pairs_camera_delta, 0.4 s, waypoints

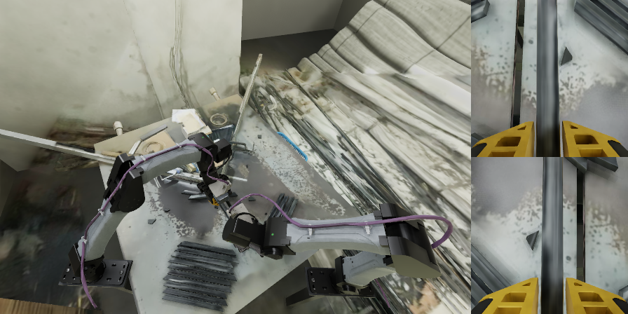R 13 245 710, -32 14 94, 84 -42 35, 15. L -57 161 779, 29 89 35, -84 41 -36, 16. Camera 804, 1 -62 -78

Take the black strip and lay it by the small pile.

R: position x=+0 y=-1 z=-1 grip=-11 | L: position x=+0 y=-1 z=-1 rotation rx=+0.0 ry=+0.0 rz=+0.1 grip=-12
